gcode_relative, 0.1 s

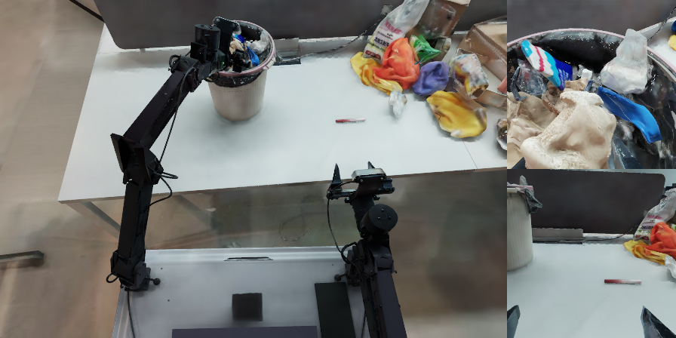R 249 -296 173, 100 5 0, 5 -100 0, 88. L 597 31 270, 81 -37 -46, -41 -91 0, 45. Camera -139 -16 867, 49 -1 -87, -2 -100 0

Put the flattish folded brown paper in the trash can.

T2 G91 G1 X0.4 Y0.1 Z-0.2 A0.0 B0.0 C0.0 S79.0
